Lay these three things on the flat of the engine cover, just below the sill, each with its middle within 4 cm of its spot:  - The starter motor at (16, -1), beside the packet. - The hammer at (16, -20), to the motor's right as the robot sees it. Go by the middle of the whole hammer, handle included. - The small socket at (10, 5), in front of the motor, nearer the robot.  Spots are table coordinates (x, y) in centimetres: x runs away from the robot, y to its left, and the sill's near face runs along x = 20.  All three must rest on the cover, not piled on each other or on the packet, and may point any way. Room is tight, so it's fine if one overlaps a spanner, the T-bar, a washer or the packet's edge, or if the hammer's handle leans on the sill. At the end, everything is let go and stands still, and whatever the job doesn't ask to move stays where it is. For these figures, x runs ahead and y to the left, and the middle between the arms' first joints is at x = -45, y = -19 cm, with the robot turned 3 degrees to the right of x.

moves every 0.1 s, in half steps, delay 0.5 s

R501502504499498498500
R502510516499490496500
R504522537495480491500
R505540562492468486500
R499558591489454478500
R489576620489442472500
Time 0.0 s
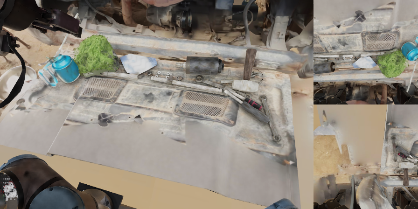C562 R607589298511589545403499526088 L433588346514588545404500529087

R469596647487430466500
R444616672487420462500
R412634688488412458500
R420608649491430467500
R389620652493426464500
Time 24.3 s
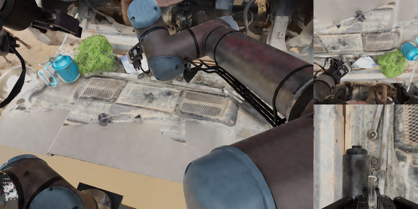C562 R476665376505597525477526406013 L433588346514588544404500529087

R485508499
R496506500
hold
R504502500
R506500500
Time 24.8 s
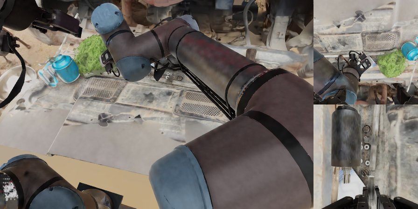C562 R459667376505597524477525406013 L433588346514588544404500529087

R506498500
R508498499
R509498501
R510508503493500498490
R513518506488500496490
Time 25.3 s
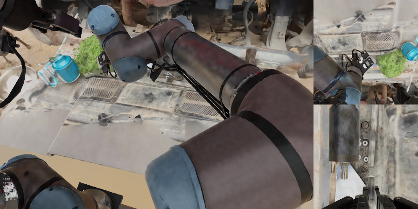C562 R457668376505597524477524406013 L433588346514588544404500529087

R514526508483500496490
R517532511481500495490
R517534511481500495490
R518536512479502495490
R518538512479502495490
R518538512479502495490
R517538511479502495490
R515538511481500496490
R514538508484500498490
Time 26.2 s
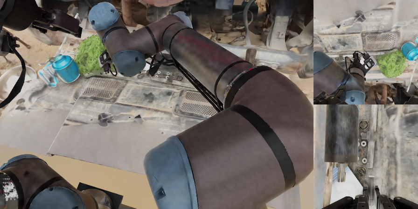C562 R458672377508598516478517404013 L433588346514588544404500529087

R514538508487500499490
R511540506487500501490
R510540505489500500490
R510530503492500501514
R510520503494500502507
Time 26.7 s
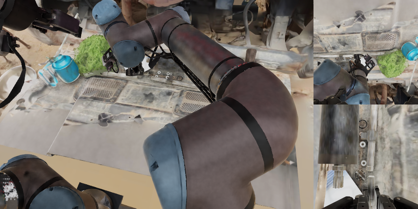C562 R459678378510599505477508403013 L433588346514588544404500529087

R510510503496500501507
R510504503498500501507
R510500503
R509500501
R509498501
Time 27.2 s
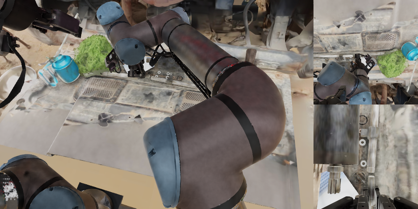C562 R459684379511599499477502403013 L433588346514588544404500529087

R509498501
R509498501
R509498501
R509498501
R509498501
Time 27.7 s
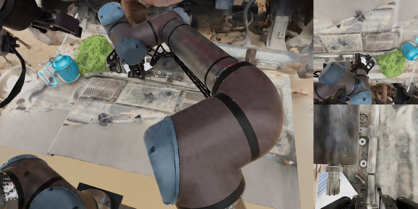C562 R460685379511599498477501403020 L433588346514588544404500529087

R507498502
R503456497510502503505
R500420494519502504505
R504388477530506506523
R509368462537510507523
R512358448542514509538
R517356440547518510537
R514388452535514508525
R510424464526510505518
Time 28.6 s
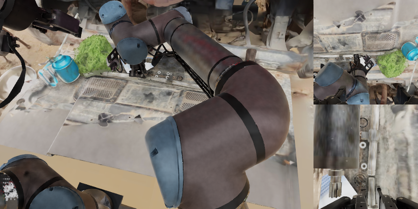C562 R461680379510600502477504403024 L433588346514588544404500529087

R505456479514506503507
R500478489507504502500
R498490494
R497494497
R497496499
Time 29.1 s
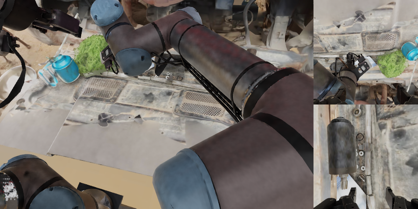C562 R463662372507598521470522407058 L433588346514588544404500529087

R496498500
R496498500
R507498502501504502500
R536498510502516506500
R582498518504534509500
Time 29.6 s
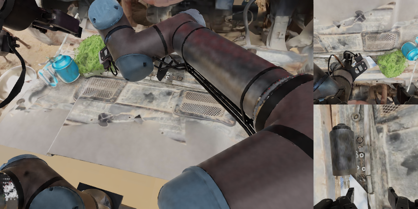C562 R464658370506597525468525409061 L433588346514588544404500529087

R637500526506556517500
R691502529509580522500
R737502524510598526500
R771504513512614532500
R716504504509592524500
R727506489511598528500
R735510471513604527500
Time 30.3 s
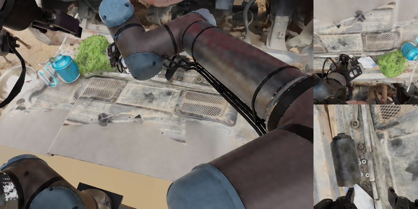C562 R472658372506597525456525414061 L433588346514588544404500529087

R752512454514614531500
R699510460512592525500
R694512448512592525500
R681512441512588525500
R672512434513586523500
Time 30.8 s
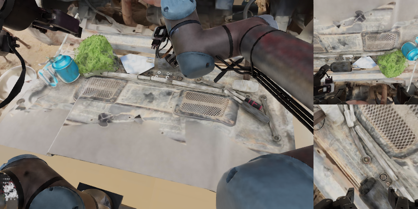C562 R511659374506596528414519453061 L433588346514588544404500529087

R651512435512578521500
R615510447508562516500
R574506463506542510500
R543504479503524507500
R522502489501512504500
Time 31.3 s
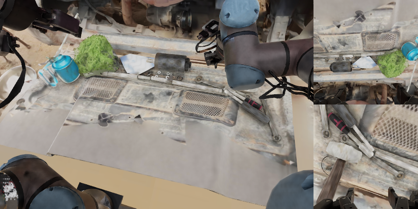C562 R542660366508595530400508502061 L433588346514588544404500529087

R509502496501506502500
hold
hold
hold
hold
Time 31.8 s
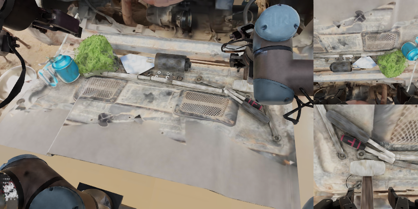C562 R556661360510594532404501528061 L433588346514588544404500529087

R501510504
R502520506500498500500
R503530507
R505538509500496500500
R506542510500494500494
R506544510500494500494
R506544510500494500493
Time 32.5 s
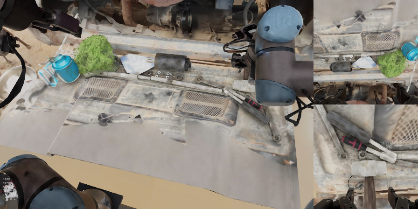C562 R557662360510594532404500529061 L433588346514588544404500529087

R504544511
R504544511500496500495
R505544513
R503544514
R503544514
